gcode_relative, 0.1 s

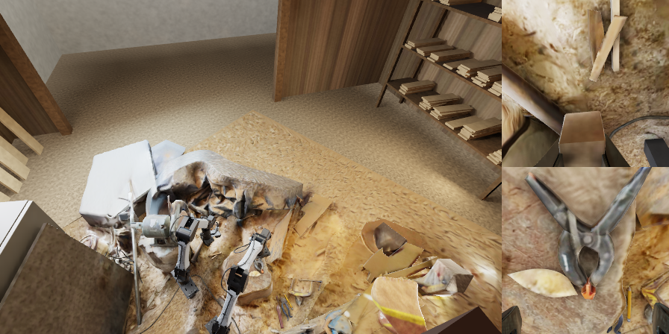R 422 -26 119, 1 2 -100, 95 -31 1, 79. L 262 340 -32, -9 -3 -100, -11 -99 4, 20. Camera -72 -522 1662, 45 53 -72, 76 -65 0

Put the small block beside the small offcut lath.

T1 G91 G1 X0.0 Y0.5 Z-0.3 A0.0 B0.0 C0.0 S79.9
T2 G91 G1 X0.1 Y0.0 Z-12.8 A0.0 B-0.1 C-0.9 S15.1
